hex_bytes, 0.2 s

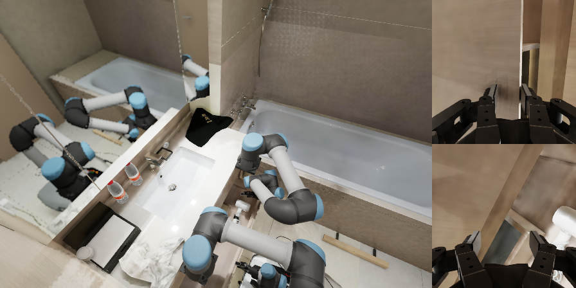R 221 1377 706, -66 68 31, 74 65 14, 60. L 151 1504 277, -77 50 39, -44 -87 23, 29. Camera 1742, 0 75 66, 100 0 0

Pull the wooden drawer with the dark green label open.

8008008008008008004C47FE7D77B8800800800A84
